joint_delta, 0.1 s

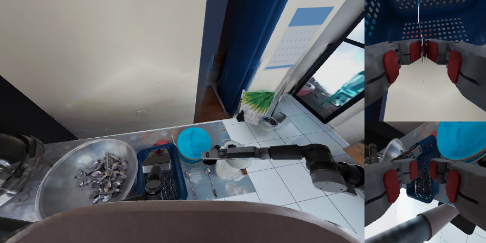R joints -87 40 -148 134 31 -40 -121, 357 -120 313, 25 73 -64, 19 -69 -70, 32. L joints -81 -115 148 -52 70 67 86, 479 165 121, 70 12 -71, -12 99 5, 11. Torso joints 279. Base. Head 0 50. Camera 78 0 943, 63 0 -77, 0 -100 0

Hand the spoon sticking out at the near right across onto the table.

R500500500500500500500498 L500500500500500500500499 B500500500
